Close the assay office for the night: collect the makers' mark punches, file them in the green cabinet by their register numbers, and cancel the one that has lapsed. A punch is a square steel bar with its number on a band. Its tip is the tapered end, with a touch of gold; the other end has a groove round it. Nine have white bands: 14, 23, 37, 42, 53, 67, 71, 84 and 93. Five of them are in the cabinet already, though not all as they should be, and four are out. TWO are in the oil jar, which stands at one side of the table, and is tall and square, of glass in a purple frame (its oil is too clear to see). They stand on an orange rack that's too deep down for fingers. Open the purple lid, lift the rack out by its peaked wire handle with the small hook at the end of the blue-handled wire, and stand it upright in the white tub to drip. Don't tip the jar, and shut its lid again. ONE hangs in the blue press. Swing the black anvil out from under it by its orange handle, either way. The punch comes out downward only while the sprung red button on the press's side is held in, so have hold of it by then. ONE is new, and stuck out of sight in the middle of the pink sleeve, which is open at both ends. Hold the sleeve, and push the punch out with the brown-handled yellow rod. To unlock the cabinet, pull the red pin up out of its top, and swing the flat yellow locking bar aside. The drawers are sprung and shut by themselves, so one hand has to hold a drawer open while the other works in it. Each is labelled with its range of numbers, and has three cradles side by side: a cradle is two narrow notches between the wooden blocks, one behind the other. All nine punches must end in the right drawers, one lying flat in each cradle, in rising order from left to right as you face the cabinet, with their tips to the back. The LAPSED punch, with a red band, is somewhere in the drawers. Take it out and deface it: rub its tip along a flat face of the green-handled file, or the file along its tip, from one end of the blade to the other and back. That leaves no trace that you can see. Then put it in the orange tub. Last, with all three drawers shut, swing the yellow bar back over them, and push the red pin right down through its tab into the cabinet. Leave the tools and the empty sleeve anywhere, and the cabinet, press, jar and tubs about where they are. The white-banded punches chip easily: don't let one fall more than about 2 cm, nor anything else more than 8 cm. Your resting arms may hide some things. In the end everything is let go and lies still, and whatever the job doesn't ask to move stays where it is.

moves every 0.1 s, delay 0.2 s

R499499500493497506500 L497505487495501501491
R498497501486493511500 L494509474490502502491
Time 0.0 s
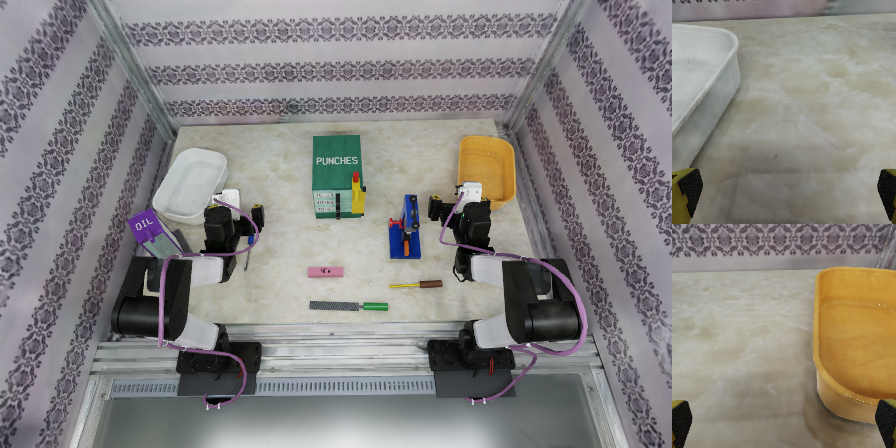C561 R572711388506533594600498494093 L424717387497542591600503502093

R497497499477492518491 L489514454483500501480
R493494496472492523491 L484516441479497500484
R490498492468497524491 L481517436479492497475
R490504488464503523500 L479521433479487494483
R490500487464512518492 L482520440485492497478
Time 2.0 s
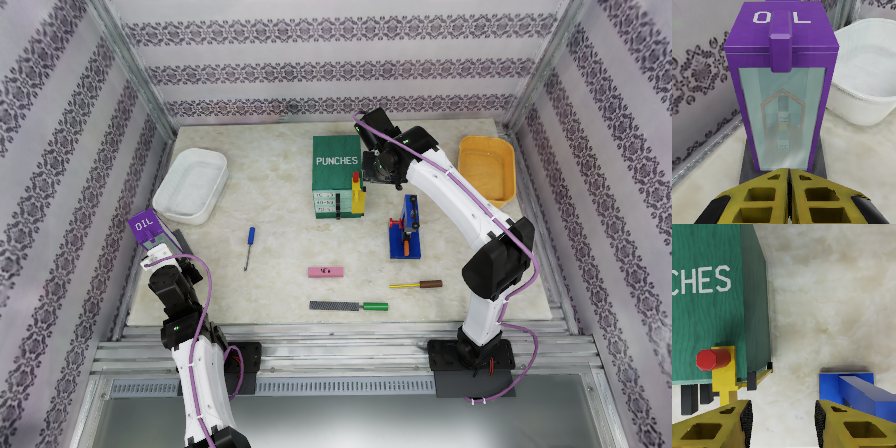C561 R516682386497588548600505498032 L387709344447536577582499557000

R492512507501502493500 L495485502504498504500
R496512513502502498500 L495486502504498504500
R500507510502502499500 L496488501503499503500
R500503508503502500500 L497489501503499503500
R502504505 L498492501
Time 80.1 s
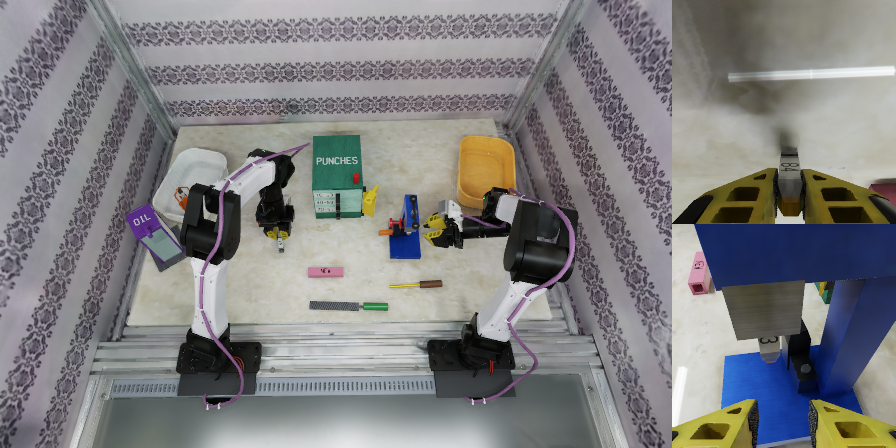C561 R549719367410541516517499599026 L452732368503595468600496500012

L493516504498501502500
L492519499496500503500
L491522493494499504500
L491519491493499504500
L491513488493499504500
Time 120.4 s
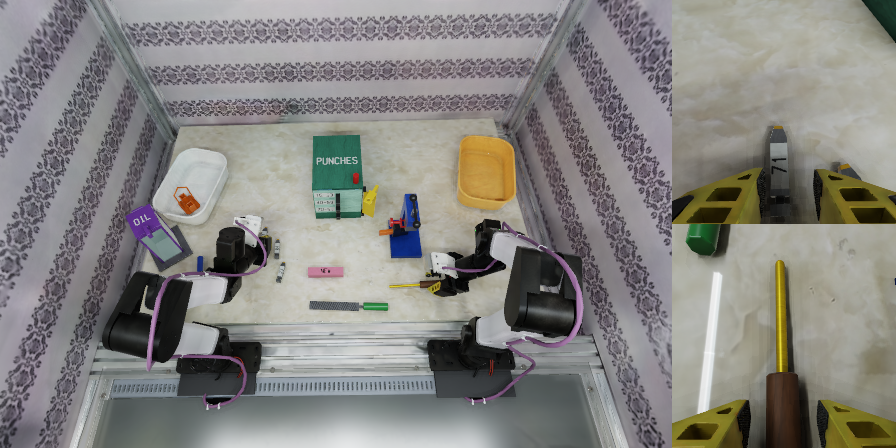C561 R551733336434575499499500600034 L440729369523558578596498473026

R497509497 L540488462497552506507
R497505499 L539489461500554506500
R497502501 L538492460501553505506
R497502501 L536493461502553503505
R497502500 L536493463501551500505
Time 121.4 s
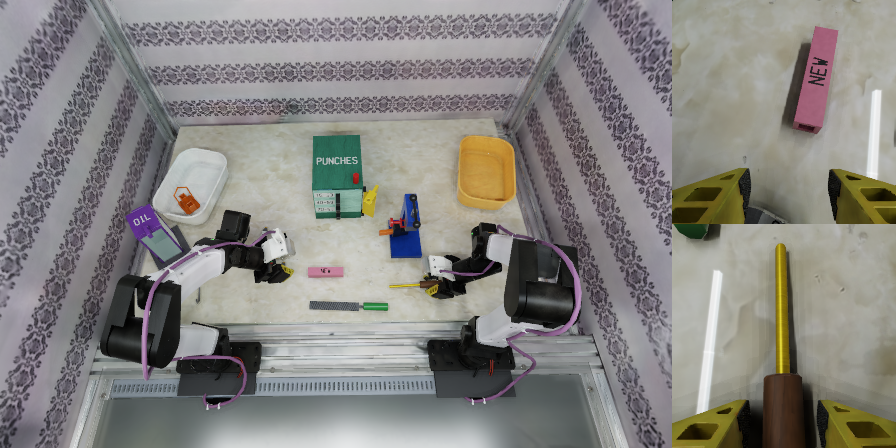C561 R550737336434575498498500600034 L463726345571569510518496402041

L515509505506506499500
L510504509506502499500
L505501510506500499500
L503502508504500499500
L503502506503500499500
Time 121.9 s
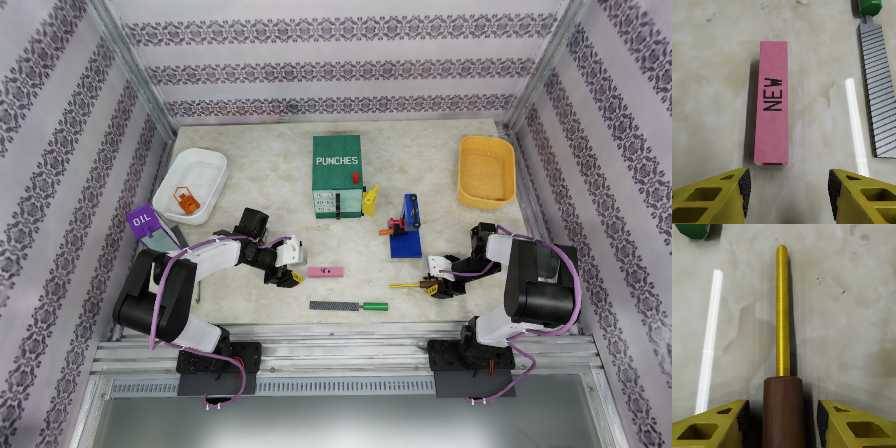C561 R550737336434575498497500600034 L470729342573568497500495400041

L503502506503500499500
L502502505
L502502502
hold
L500502499
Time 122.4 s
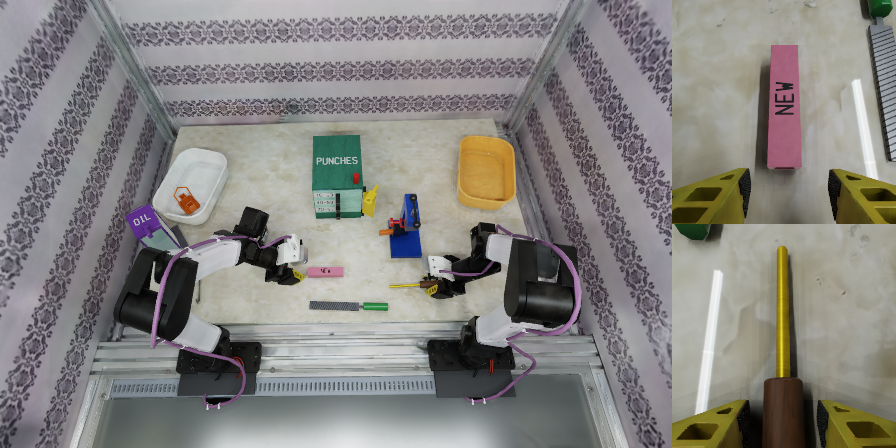C561 R550737336434575498497500600034 L470729344574568499500499400041

L499502498
L499502498
L499502498
L499501498
hold
hold
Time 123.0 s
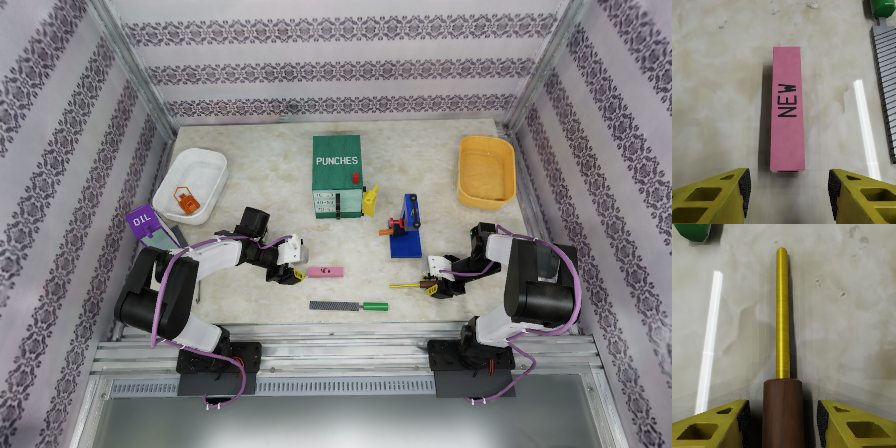C561 R550737336433575498497500600034 L471729344574568499500499400041

hold
R501500500500500500465
R501500500500500500465
R501500500500500500483
R501500500499500500483
R501500500499500500483
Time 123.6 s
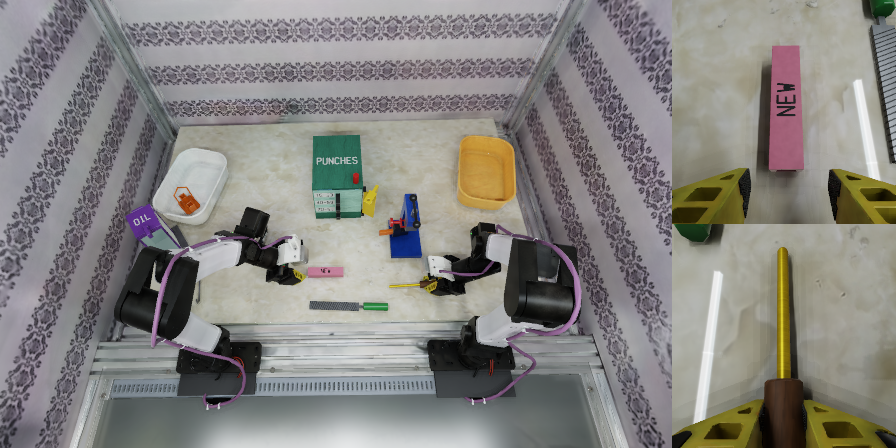C561 R550737336433575498497500600017 L471729344574568499500499400041

R501487500 L505508502501499502500
R501473500 L511515505502497502500
R498465497498501500490 L518518509503497501500
R496462494498503500490 L521515514505496499500
R485476496499509503490 L519509516506497498500
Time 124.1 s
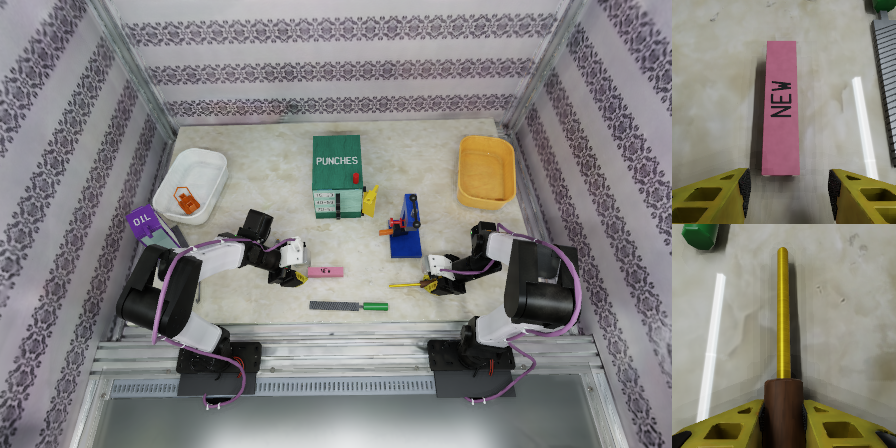C561 R550735336433574498497500600018 L472732343572569498500498400041

R475489501500515505490 L516506513505497498500
R467498507501520508490 L514504507503499498500
R465502515503524509490 L514504501501501498500
R473507521505521506490 L510502501
R480511524506516503490 L507500503
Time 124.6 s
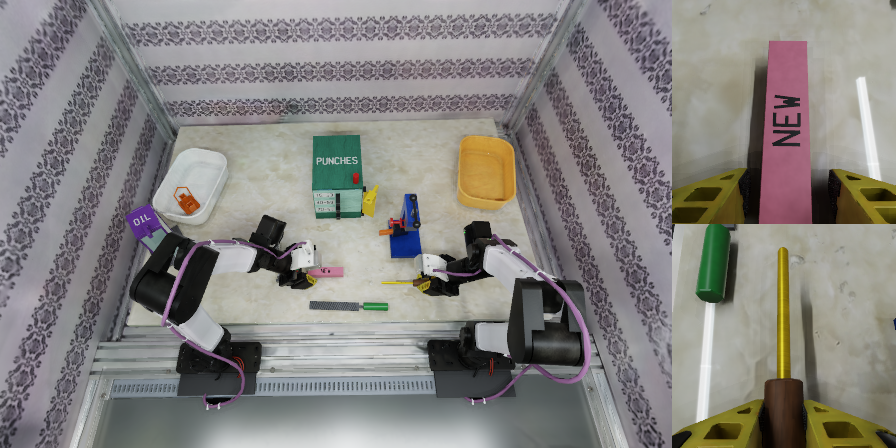C561 R544729334432573504503498600018 L477737344572570500502498400041

R485512522506511501490 L503500503
R487512520506507500490 L503500503
R487508517505505499490 L503500503
R487504515504505499490 L503500503
R485499510503503500490 L503500502
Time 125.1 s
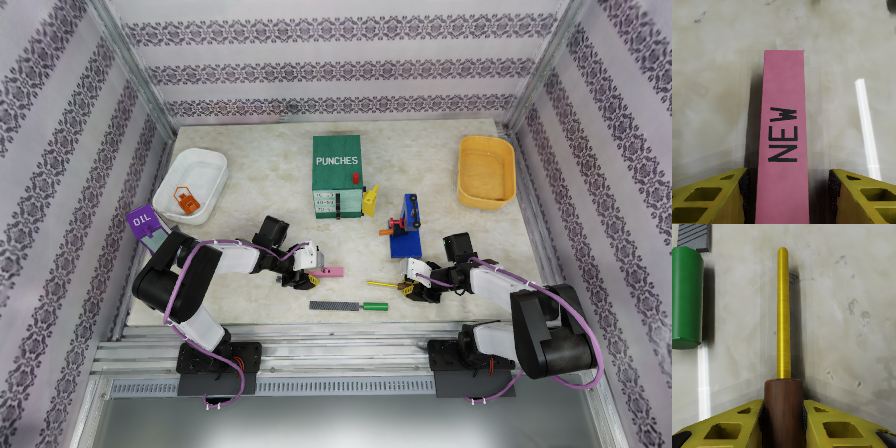C561 R534736333430571511516501599018 L479738344572569499501498400041

R485499504501501501490 L502500502
R490499504
R495499507502503501490
R498498510504504501490
R499499509504503500490
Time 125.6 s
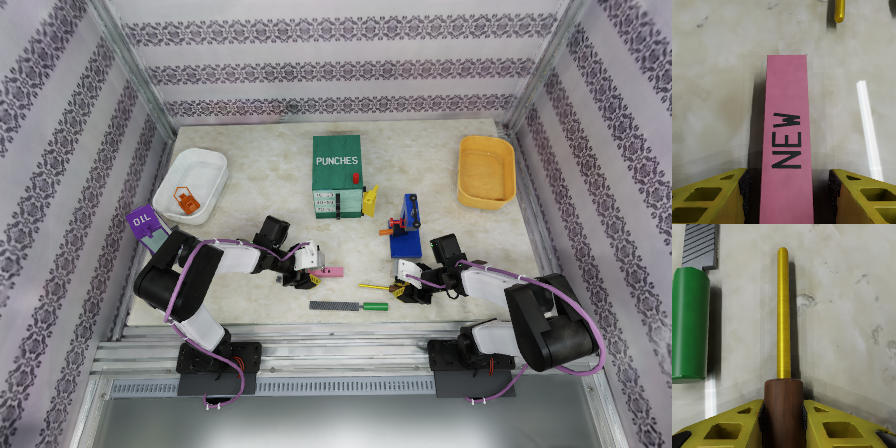C561 R529737332430571507514503599018 L480738344573568500501499400041

R499499509504502500490
R499498509504502500490
R499499508504502500490
R500499505503502500490
R500499503
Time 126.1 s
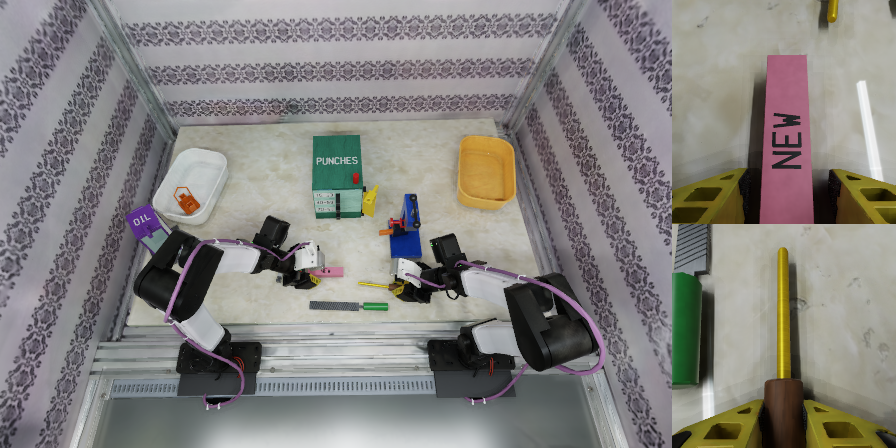C561 R529737334429570510516502599018 L480738344573568500501499400041

R500499502
R500498502
hold
hold
hold
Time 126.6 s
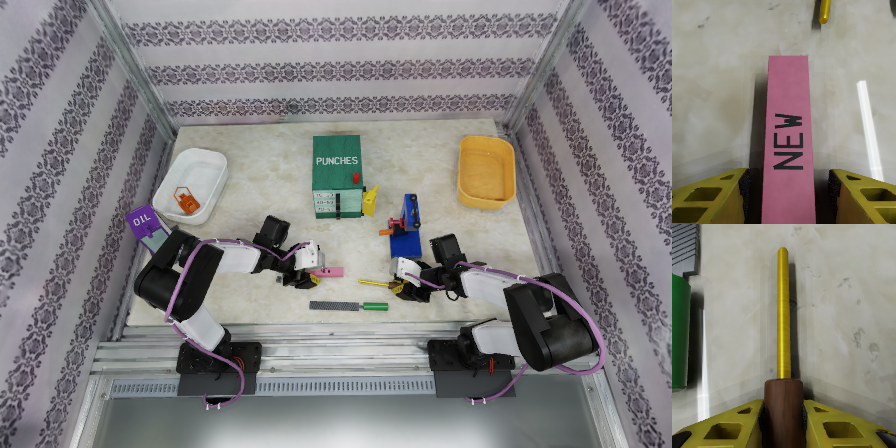C561 R529737335430570512517501599018 L480738344573568500501499400041

L500500500500500500460
L500500500500500500460
L499501499499500500480
L499500499499500500480
L499500499499500500480
L506498495499505499490
L513495492499511498490
L517495488498514499490
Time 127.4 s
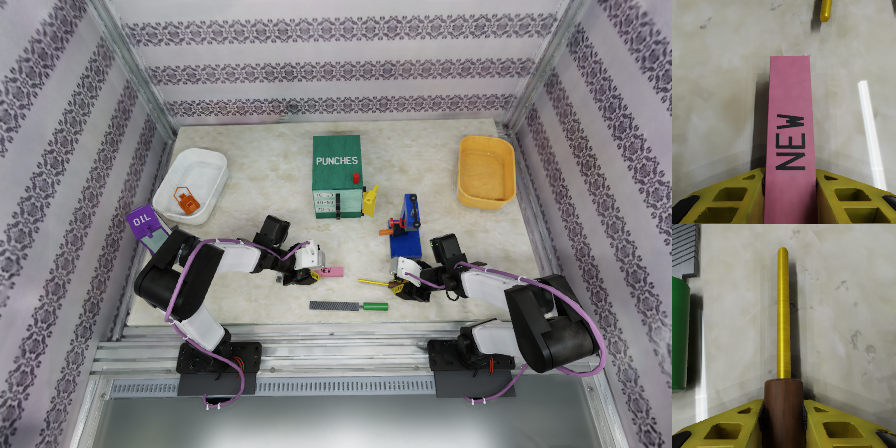C561 R529737335430570512517500599018 L480738345573568500501499400022

L518496484498516499490
L515500485499513500490
L513503488500510500490
L508502491500507500490
L504502493500505500490
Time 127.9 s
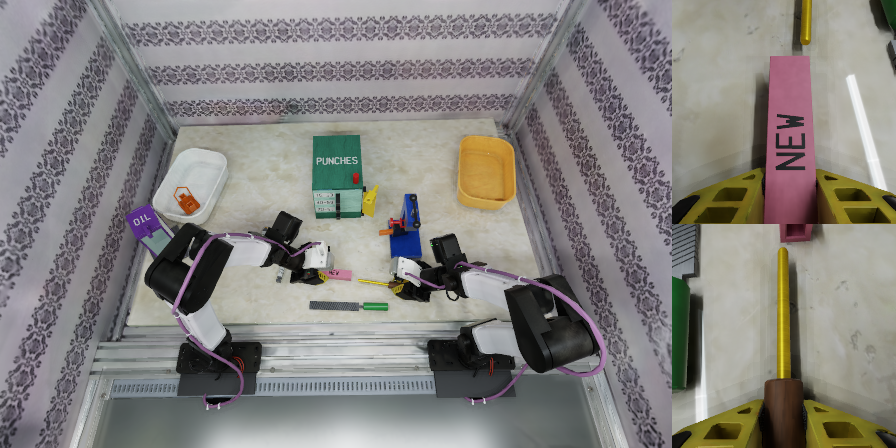C561 R529737335430570512517500599018 L486738343572569491489500401022

L500502494500504500490
L500502494500503500490
L500502494
L500502494
L499502494
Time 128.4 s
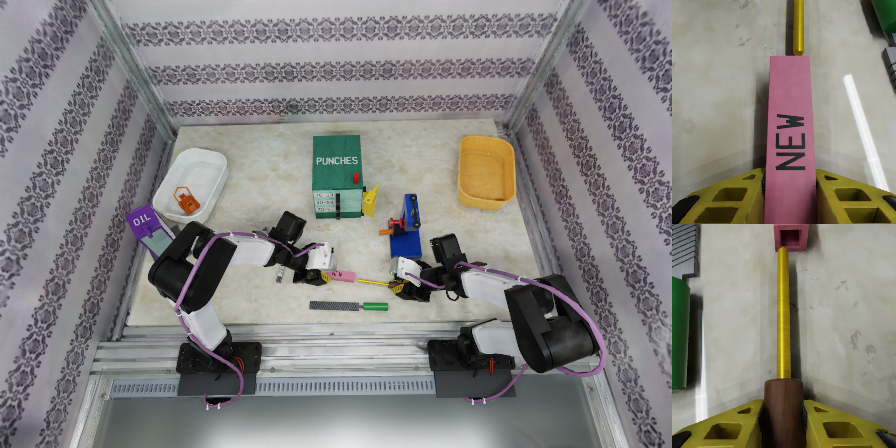C561 R529737335430570512517500599018 L488738343572569490486500401022

L499502495
L499502496
L499502496
L499502496
L498502497
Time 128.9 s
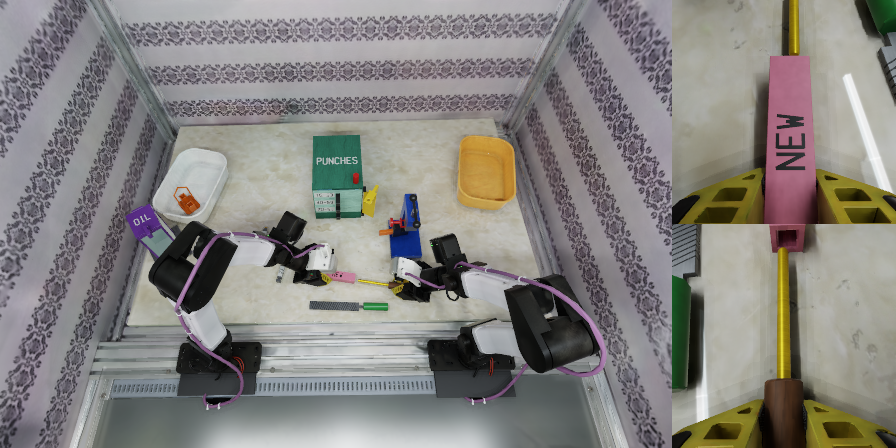C561 R529737335430570512517500599018 L488738342572568489484501401022

L498501497
L498501498
L498501498
L498501498
L498501498
L498501499
L498501499
L498501499
L499501499
L498501499
L498501499
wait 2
L500503502
L502504504501498501490
L503505506502498501490
L506505506502498501490
L509505506502497501490
L509505506502497501490
L510505504502499501490
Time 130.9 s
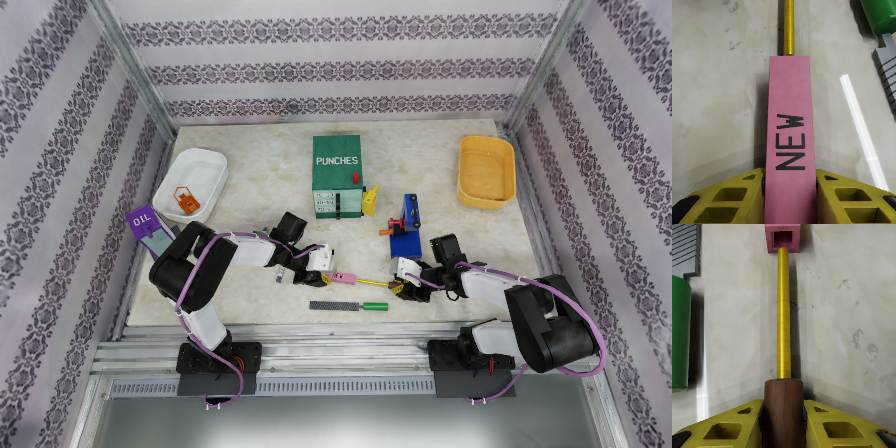C561 R529737335430570512517500599018 L488738342572568488483500401022

L509505502
L509505500501501501490
L508505500
L506506502
L505505503
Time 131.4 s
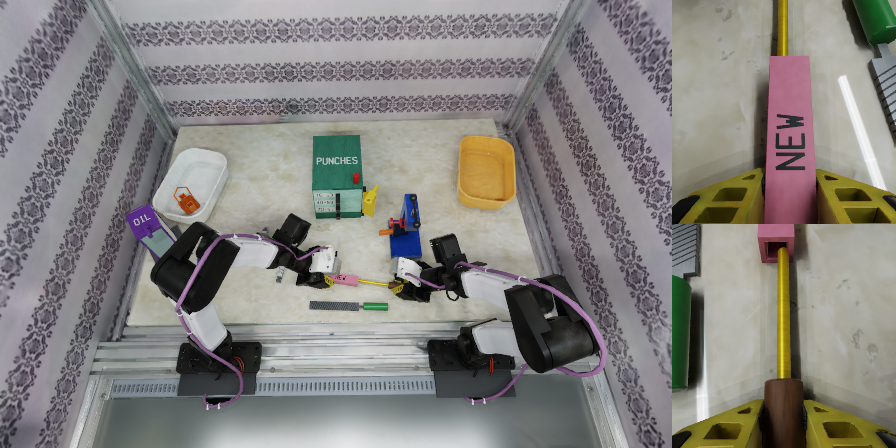C561 R529737335430570512517500599018 L490738340572568487482500402022

L505505503
L505505503
L505505503
L505505503
L505505503
L505505503
L512505502
L518505502501499501490
L525504502
L528504503501498501490
R500500502 L500500500500500500490
R500500502 L500500500
R500500503 L490501501
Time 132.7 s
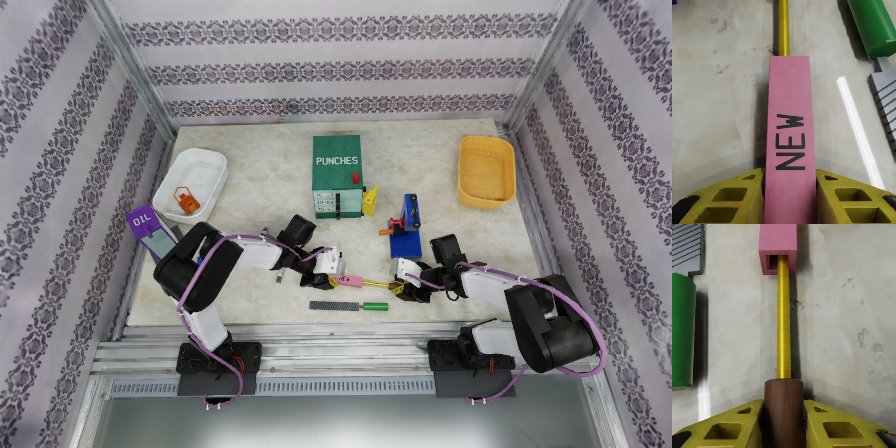C561 R529737334430570511516501599018 L494738339572568486482499402022

R500500503 L491501499
R500500503 L492501499
R500500503 L494501499
R500500503501501499523 L495501499500500501519
R500500503501501499523 L495501499499500501520
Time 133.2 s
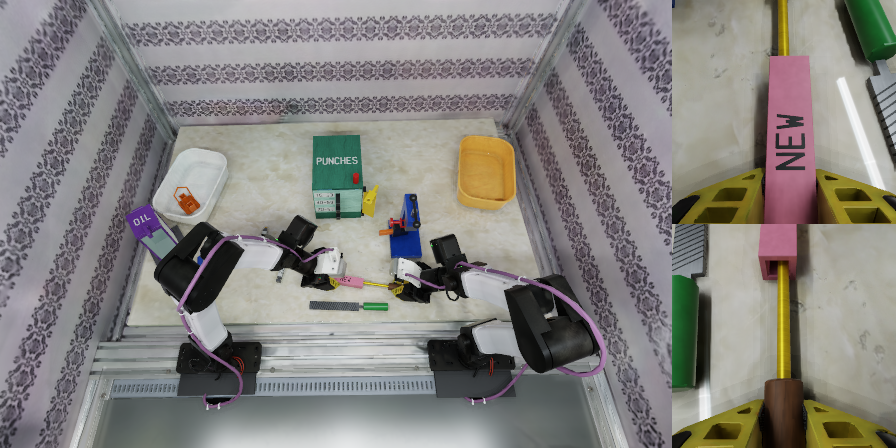C561 R529737334429570511516501599018 L494738339572568486481500402022

R501500503501501499519 L495501500500500500517
L496501503
R501502498 L496501503
R501502497 L496501503
R501501497 L497501503
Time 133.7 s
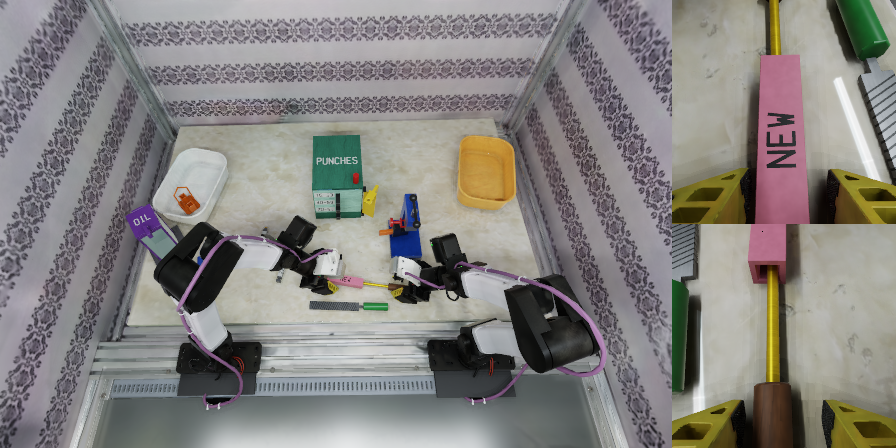C561 R529737335429570513517499599039 L493738338572568485479499402040

R494500500499500501500 L489492503500499501500
R487499502500501502500 L482484503499500501500
R479495507501501504500 L468482501499499508500
R475494512503503505500 L462480501501500513500
R474493514503503505500 L459477504504502518494
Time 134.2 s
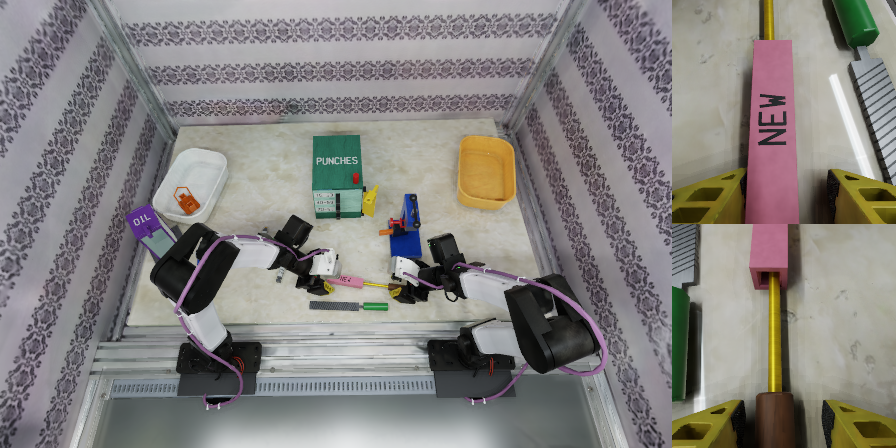C561 R527736335429569513517499599039 L489737337570570483480495402040

R473491516503503506500 L459474509506503521494
R474492514503503506500 L476472522511501513494
R475494511502503505500 L492472531514500506500
R476496508502502505500 L502478528513499500500
R476497508501502505500 L507480527512499497500
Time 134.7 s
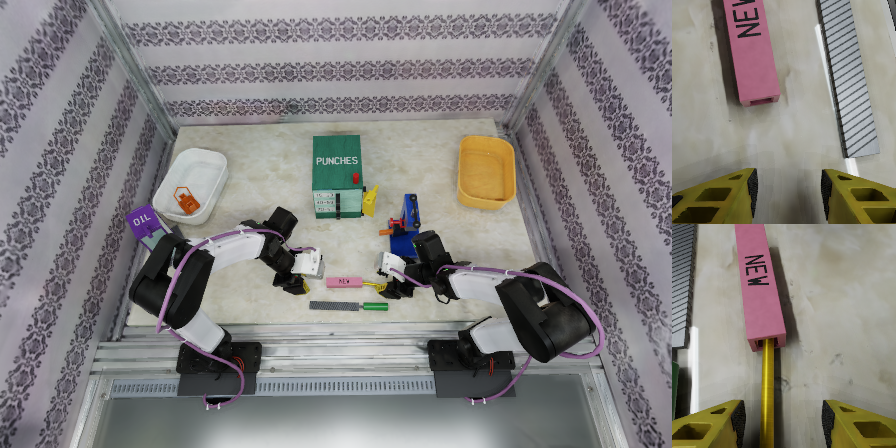C561 R517734338425565515517498598039 L473734335550584480482488402033

R476497508502503505500 L508481524510499495500
R475497508502502505500 L510481523510499494500
R480502501500501503500 L511480524510499494500
R486508496498500500500 L511480524511500494500
R492508496 L510482522510500494500
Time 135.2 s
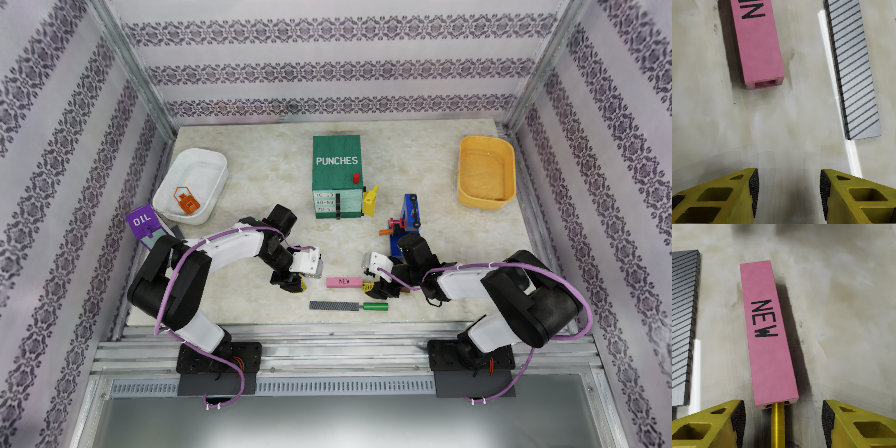C561 R508734338423562514518499598039 L471733336547586482482489402033

R496506499 L507488515507500496500
R498503502 L505495509504500497500
R498503503 L504499505502500498500
R498503502 L503499504
R499502501 L503500503
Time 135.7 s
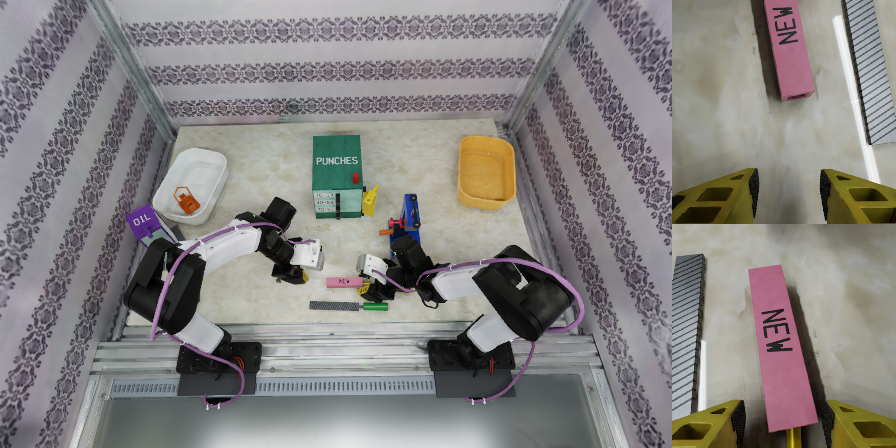C561 R506735337423563513517501598039 L473729341550586488482497402033

L502500502
hold
hold
hold
hold
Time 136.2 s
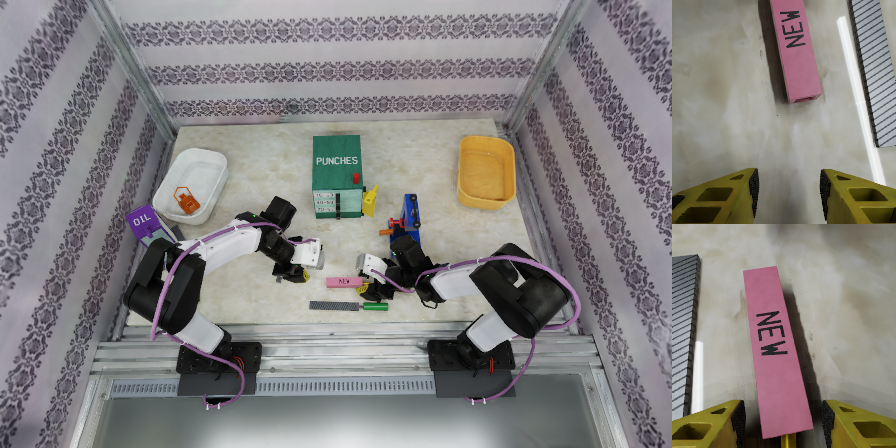C561 R506736337423562514518500598039 L474728342551585489482498402033

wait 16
R512503492498498500500
R524504484496497499500
R532504480496495499500
R534500481496495500500
R531500483496495498500
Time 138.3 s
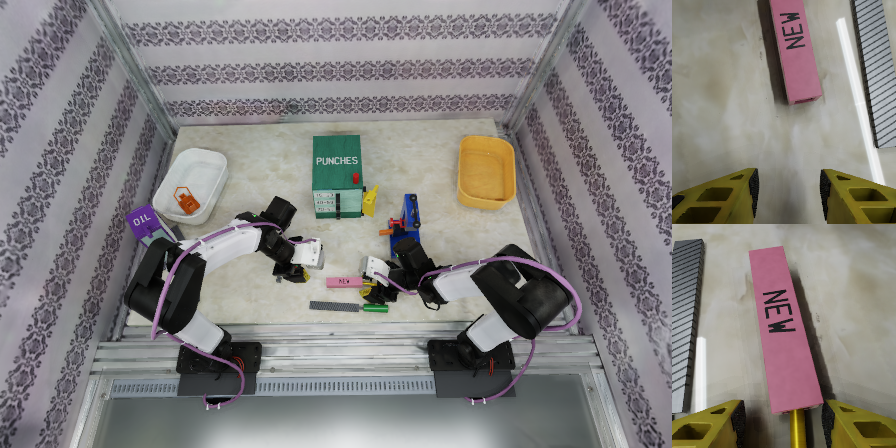C561 R509737335424563513518502598039 L474728342551585489482498402033

R528501484496495497500
R527501488497496494500
R527502491497497491500
R527502491497497490500
R527502491496497489500
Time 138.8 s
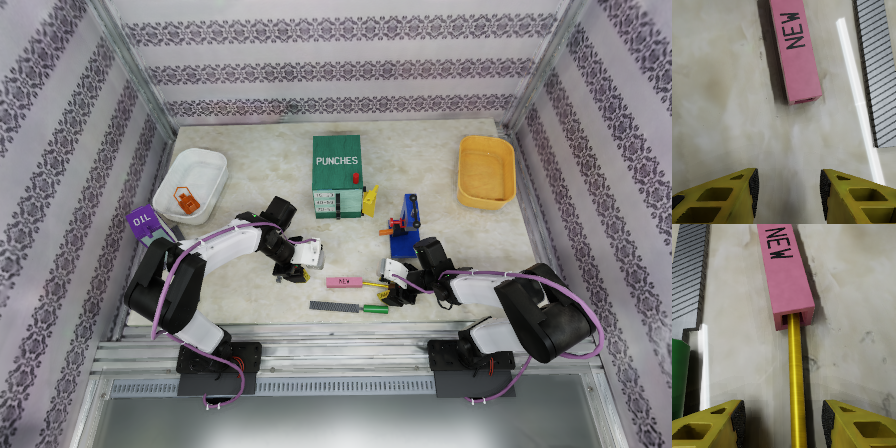C561 R520737333427567512517502599039 L474728342551585489482498402033

R523500498498499491500
R518498505500501493500
R512498505500501495500
R509498503500501496500
R506498502499501497500
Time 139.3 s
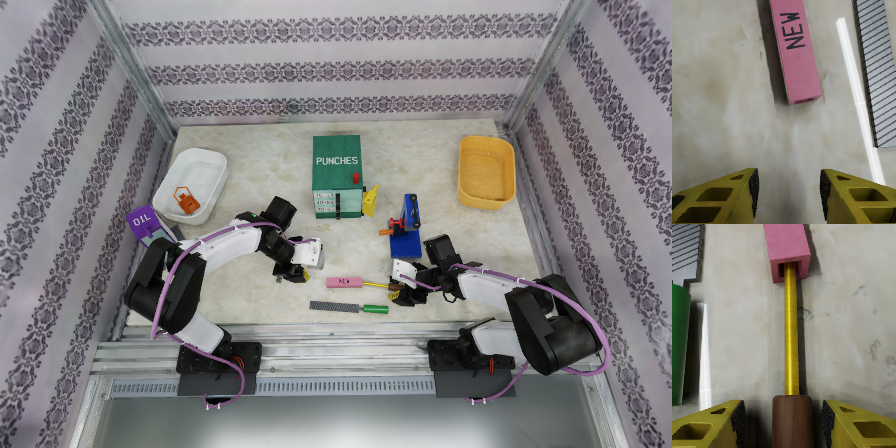C561 R527737333432572510516501599039 L474728342551585489482498402033

R506498502
R505497503
R505497502
R504497502
R502498501
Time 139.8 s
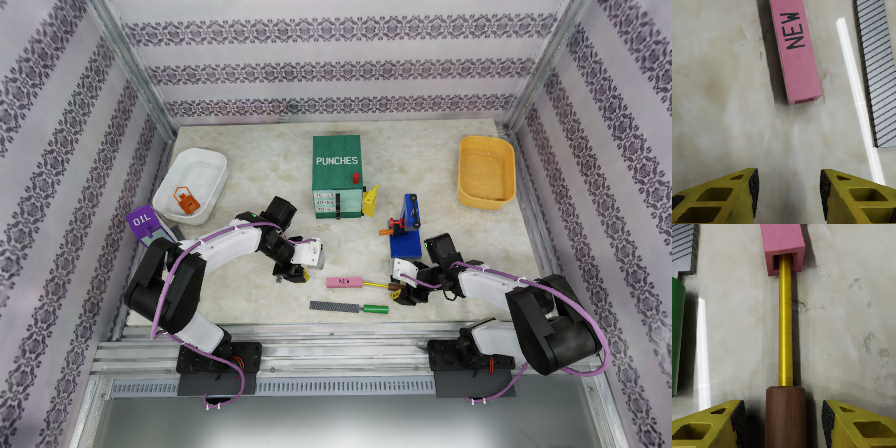C561 R528737334434574510516501599039 L474728342551585489482498402033

R501498501
R499498501
R499498501
R498498501
R498498501
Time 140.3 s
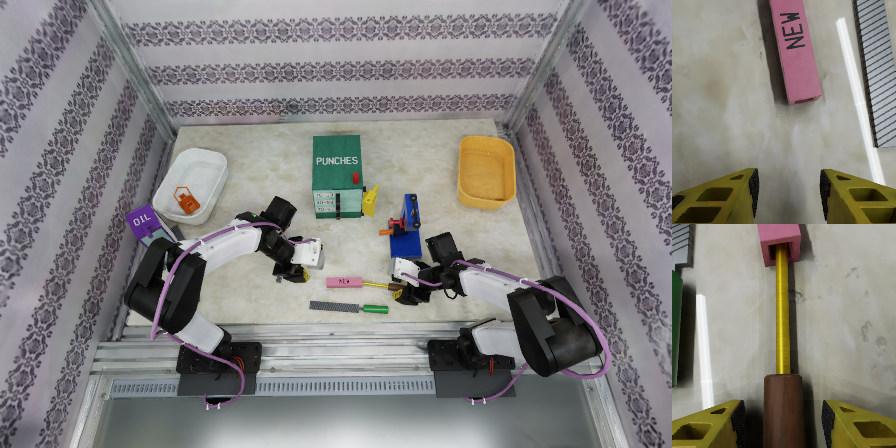C561 R529737334435576510517502599039 L474728342551585489482498402033

R498498501
R498498501
R499499501
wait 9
R499499501501500501460
R499499501501500501460
R499499500500500501483
R499500500500500501483
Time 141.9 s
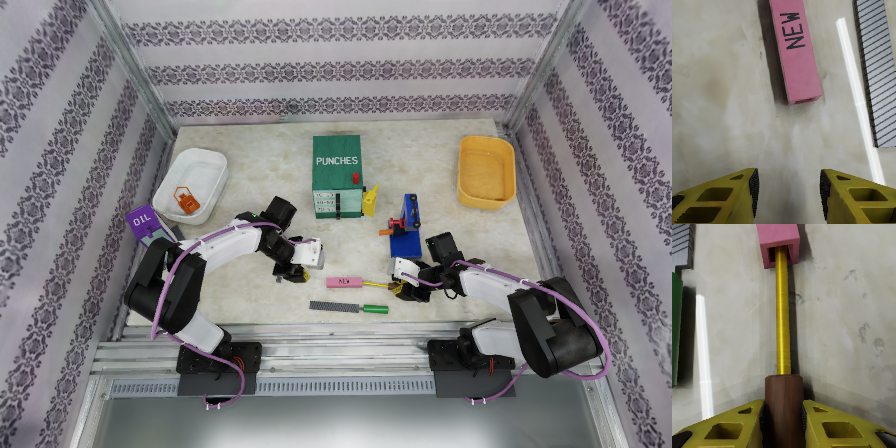C561 R529737334435575510517501599017 L474728342551585489482498402033

R499500500500500500483
L513505496498500493508
L527510493495499486508
L538510493495499480514
L543508493496499476510
L543504493498500476513
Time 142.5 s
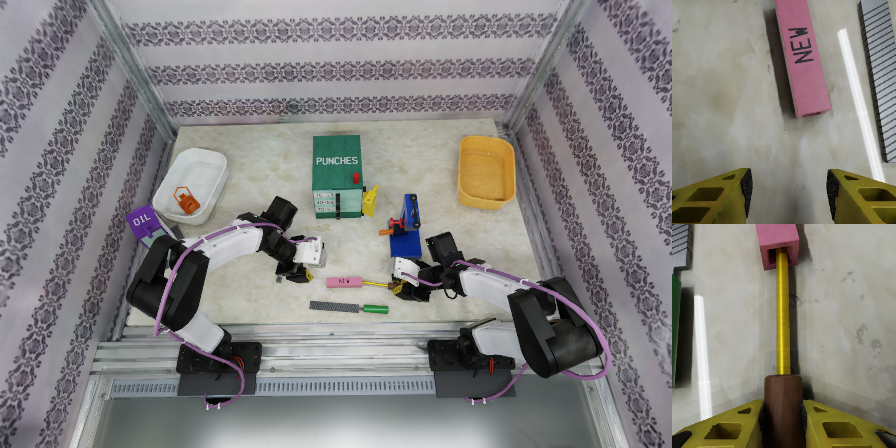C561 R529737334435575511517501599017 L477730343557581488483498401042

L541501495499500477508
L530504494499500485505
L520508493499499492500
L512515493500499499500
L507520492500498503500
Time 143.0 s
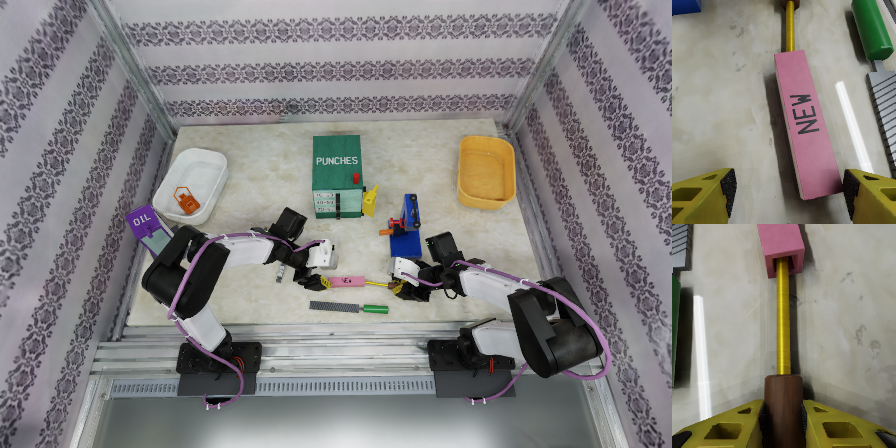C561 R529737334435575511517500599017 L489732341573567486484498401057

L504518493501499505500
L502516494502500506500
L499516494502500507500
L499516494502500506500
L499516495502500506500
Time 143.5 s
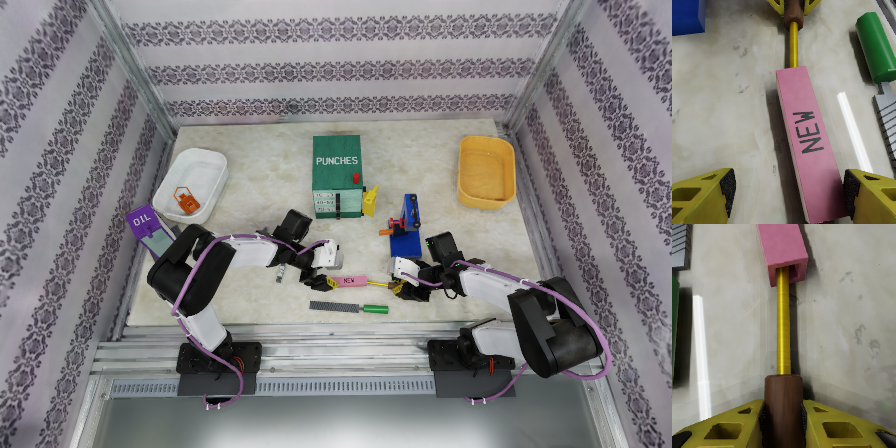C561 R529737334435575511517500599017 L493732341576563487484498401057

L499516495502500506500
L499516495502500507500
L499516495502500506500
L499516495501500506500
L498516495501500507500
L499504497502500506500
L499492499502500506500
L502491497502498506500
L505490493503497504500
L508493491503496502500
L510497492503495501500
L506507494503496501500
L503514496503498500500
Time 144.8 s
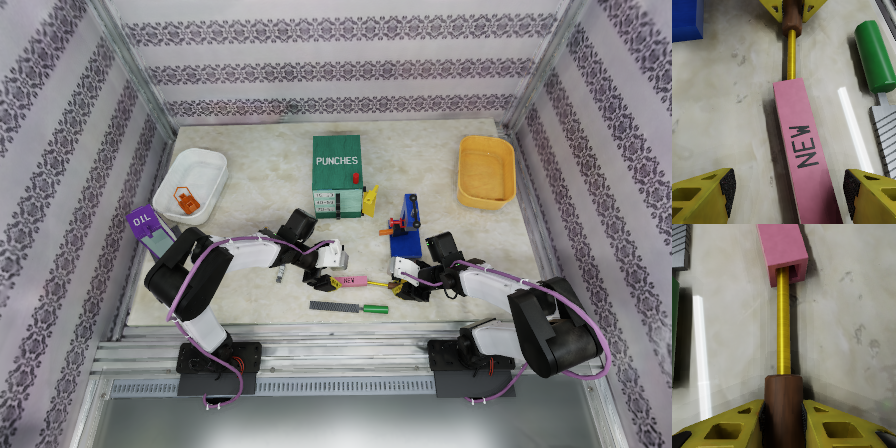C561 R529737334435575511517500598018 L496731340574566488485498401057

L500517496502499501500
L498520494
L498517494
L498511495
L500506497
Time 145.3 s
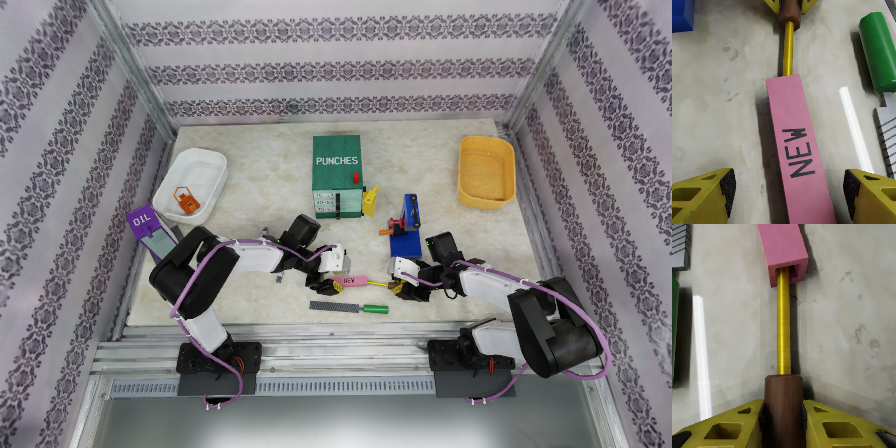C561 R529737334435575511517500598018 L496734339573567489487498401057

L500505496
L500506496
L499506495
L499505496
L499503499
